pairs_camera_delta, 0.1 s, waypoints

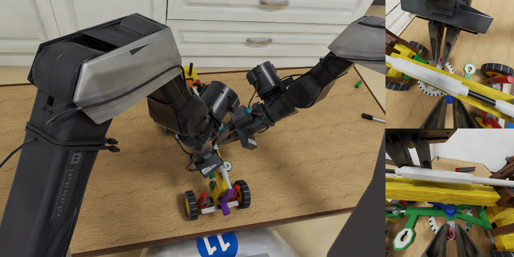R 60 27 749, -78 45 44, -27 -87 41, 13. L 15 65 691, 7 32 95, 58 76 -29, 11. Camera 992, 12 -57 -81

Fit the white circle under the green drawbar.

R: position x=+0 y=+0 z=+0 rotation rx=-0.3 ry=-0.6 rz=+0.3 grip=-13 | L: rotation rx=-0.1 ry=+0.3 rz=-0.1 grip=+13
